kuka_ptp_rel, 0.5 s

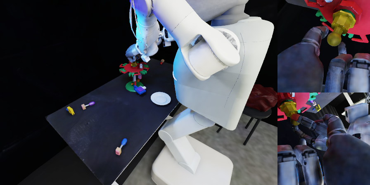R joints 148 -32 -67 120 -31 -35 1, 444 -40 304, 12 60 -79, -99 0 -15, 61, tips -54 -59 203, -53 -133 204, -26 -75 100, -5 -78 93, 13 -85 83. L joints 137 -6 -57 106 2 -48 -30, 508 11 243, 31 -40 -86, 78 63 -2, 35, tips -46 74 197, -44 117 198, -25 77 99, -4 79 94, 15 84 84. Camera -80 660 622, 51 -60 -62, -77 -64 0

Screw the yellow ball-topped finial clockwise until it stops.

R: GRIP(62.9)
L: PTP_REL {A1 0.96, A2 7.88, A3 0.60, A4 -2.85, A5 11.62, A6 -6.54, A7 -5.89}
L: GRIP(0.0)
L: SET_thumb({thumb_x 2.8, thumb_y 5.6, thumb_z -1.9})
L: SET_index({index_x 1.5, index_y -4.2, index_z -1.3})
